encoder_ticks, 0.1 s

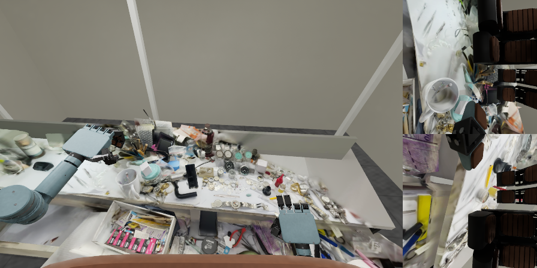R joints 120 -70 -38 52 -62 -114 -50, 387 -327 27, 48 -29 -83, -75 35 -56, 40, tips -74 -73 108, -79 -122 115, -57 -135 114, -14 -82 62, 5 -92 52. L joints -160 -38 8 117 43 -59 78, 508 330 251, 25 3 -97, 96 11 25, 36, tips -73 78 104, -75 121 111, -53 135 111, -12 83 62, 8 92 53. Torso joints 247. Base. Camera 57 0 698, 78 1 -63, 1 -100 -1
3412,1253,1612,2644,1341,747,1480,40,-74,-73,108,-79,-122,115,-57,-135,114,-14,-82,62,5,-92,52,231,1614,2134,3379,2540,1375,2939,36,-73,78,104,-75,121,111,-53,135,111,-12,83,62,8,92,53,247,0,0,2048

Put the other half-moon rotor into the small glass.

3407,1256,1591,2602,1320,747,1512,41,-73,-74,107,-79,-121,115,-57,-135,114,-14,-81,62,5,-92,53,231,1614,2134,3379,2540,1375,2939,36,-73,78,104,-74,121,111,-53,135,111,-12,83,62,8,92,53,247,0,0,2048
